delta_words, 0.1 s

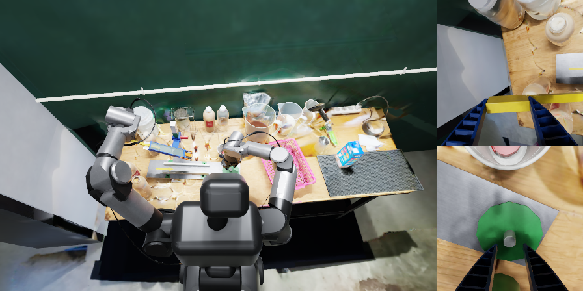R 55 1276 596, -1 100 3, 94 0 35, 34. L -500 958 624, -42 86 27, 89 45 -4, 55. Camera 1344, -1 86 51, 100 2 0

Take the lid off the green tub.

R up 45 away 2 tipaway 0 open 1 L right 0 close 16
